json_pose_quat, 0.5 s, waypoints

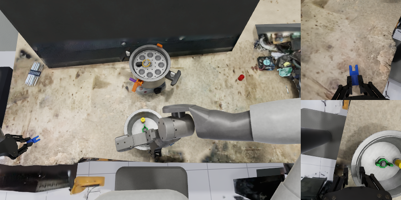R 248 3 79, -6 26 -96, 98 22 0, 24. L 270 445 64, 37 -61 -70, -85 -52 0, 14. Camera 146 0 849, 34 0 -94, 0 -100 0
{"right": {"position": [0.248, 0.003, 0.079], "rotation": [0.106, -0.619, -0.774, -0.083], "gripper": 0.024}, "left": {"position": [0.270, 0.445, 0.064], "rotation": [0.189, 0.806, -0.450, 0.335], "gripper": 0.014}}

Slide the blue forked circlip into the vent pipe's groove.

{"right": {"position": [0.248, 0.005, 0.070], "gripper": 0.025}, "left": {"gripper": 0.000}}
